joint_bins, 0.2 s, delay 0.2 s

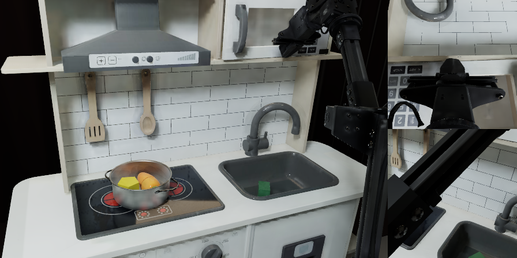R joints -28 12 -49 20 83 -20, 378 -147 282, 75 -2 -66, 5 100 2, 0. Camera -194 333 385, 84 -40 -37, -42 -91 3

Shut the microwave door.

128 130 124 128 130 129 0
